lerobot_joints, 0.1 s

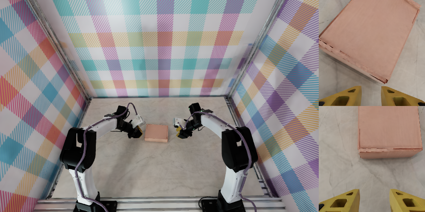R joints 13 112 79 -44 -36 -67, 374 -121 86, 4 60 -80, 100 -10 -2, 29. L joints -13 114 76 -34 37 43, 388 112 70, 9 -64 -76, -90 -38 21, 19. Camera -56 -8 860, 64 0 -77, -1 -100 -1
{"right_j1.pos": 13.1, "right_j2.pos": 112.0, "right_j3.pos": 79.5, "right_j4.pos": -44.3, "right_j5.pos": -35.5, "right_j6.pos": -67.0, "right_grip.pos": 31, "left_j1.pos": -13.0, "left_j2.pos": 113.6, "left_j3.pos": 75.7, "left_j4.pos": -33.7, "left_j5.pos": 37.4, "left_j6.pos": 43.2, "left_grip.pos": 20}

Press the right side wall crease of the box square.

{"right_j1.pos": 13.1, "right_j2.pos": 112.0, "right_j3.pos": 79.5, "right_j4.pos": -44.3, "right_j5.pos": -35.5, "right_j6.pos": -67.0, "right_grip.pos": 32, "left_j1.pos": -16.9, "left_j2.pos": 110.6, "left_j3.pos": 72.5, "left_j4.pos": -28.0, "left_j5.pos": 26.6, "left_j6.pos": 24.8, "left_grip.pos": 22}
